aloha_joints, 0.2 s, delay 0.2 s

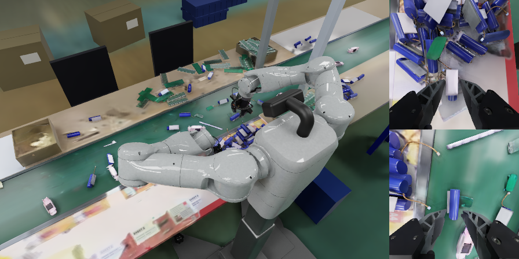R joints -3 -40 -23 -86 13 22 50, 480 -257 26, 18 3 -98, 97 17 18, 37. L joints -1 -39 35 -125 -54 45 -12, 258 77 21, 0 -27 -96, -100 0 0, 31. Camera -264 496 1050, 56 -35 -75, -53 -85 0
[-0.022, -0.685, 0.617, -2.184, -0.947, 0.788, -0.213, 0.39, -0.052, -0.697, -0.407, -1.508, 0.221, 0.381, 0.878, 0.47]

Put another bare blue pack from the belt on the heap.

[-0.299, -0.543, 0.619, -2.309, -0.905, 0.847, -0.473, 0.41, 0.037, -0.625, -0.392, -1.599, 0.230, 0.441, 0.956, 0.50]
